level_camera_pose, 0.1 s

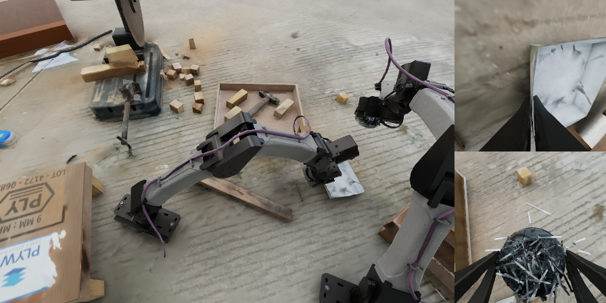R 507 552 542, 12 83 54, 97 0 -22, 85. L 336 675 343, 43 90 7, 88 -44 16, 3. Camera 701, 0 82 57, 100 -1 0
R627638386512583554597500478085 L584669336543590507588456516003

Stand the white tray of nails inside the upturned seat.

R627638386512583554597500478044 L583666336543590507589456516004
